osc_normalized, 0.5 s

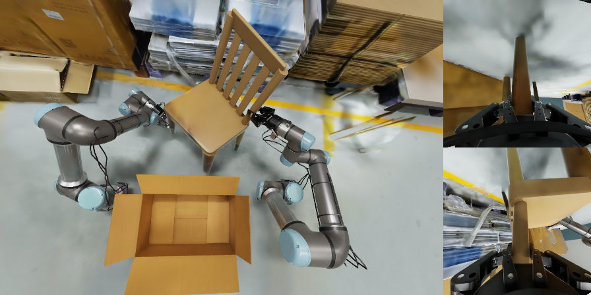R 412 -261 535, 67 65 -36, -64 75 16, 43. L 462 177 179, -54 -76 -37, 83 -56 -6, 45. Camera 3 -4 1330, 25 -12 -96, -3 -99 11

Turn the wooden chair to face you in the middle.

[0.162, -0.013, -0.004, -0.003, -0.002, 0.136, 0.94, -0.066, 0.000, 0.000, -0.005, 0.003, 0.138, 0.88]
